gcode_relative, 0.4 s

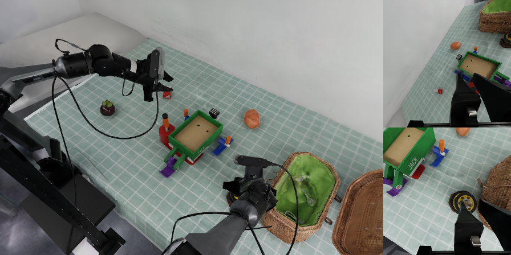R 295 -256 113, 44 24 -87, 47 -88 -1, 35. L 364 92 288, 67 -38 -64, -73 -51 -46, 29. Camera -67 -331 826, 49 38 -79, 61 -79 -1

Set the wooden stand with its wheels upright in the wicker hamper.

T1 G91 G1 X1.1 Y0.4 Z-1.7 A0.0 B0.0 C0.0 S33.9
T2 G91 G1 X0.0 Y0.0 Z0.0 A0.0 B0.0 C0.0 S29.0
